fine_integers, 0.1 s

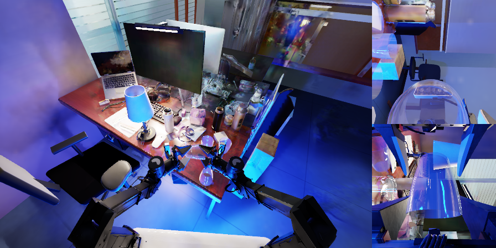R 364 12 216, 61 80 -1, 0 0 100, 73. L 355 66 213, 66 -75 -1, 1 0 100, 87. Camera -52 56 846, 69 4 -73, 6 -100 0
36409,1174,21577,6258,18526,18433,7345,35523,6616,21340,14979,5758,5623,8737

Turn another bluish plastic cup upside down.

36411,1176,21565,6277,18541,18412,5032,36190,6045,21564,14942,5756,5743,8756
